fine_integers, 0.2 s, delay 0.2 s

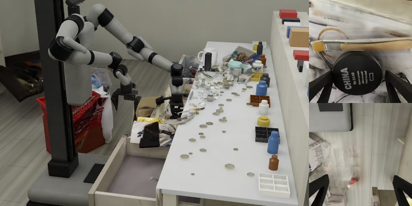R 294 -188 -37, -4 -1 -100, 100 -1 -4, 89. L 506 20 -152, -3 0 -100, -23 97 1, 70. Camera 802 -1968 775, -19 90 -39, 98 20 0
29358,-18847,-3688,-22222,-21904,524,8907,50579,2040,-15180,3630,-30910,-91,7021

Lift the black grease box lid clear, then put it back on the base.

29358,-18848,-3688,-22222,-21903,524,8907,50563,1663,-15018,3561,-30930,43,5498
